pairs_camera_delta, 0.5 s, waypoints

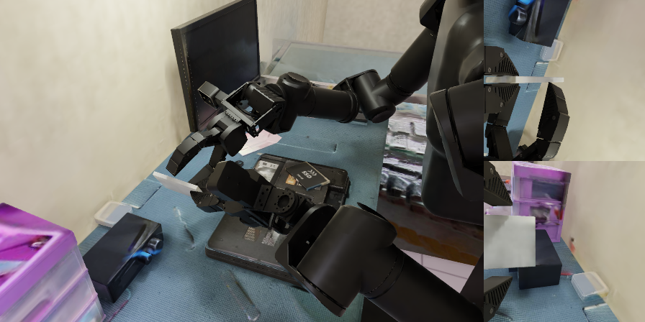R -131 46 737, -69 70 -19, 21 45 87, 90. L -81 61 705, -67 0 75, 39 -85 34, 9. Camera 604, 0 -82 -58

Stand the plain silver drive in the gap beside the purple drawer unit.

R: position x=+131 y=-55 z=+60 rotation rx=+17.5 ry=+23.8 rz=-11.1 grip=+1 | L: position x=-1 y=+88 z=-81 rotation rx=-11.8 ry=-4.3 rz=+3.4 grip=-9
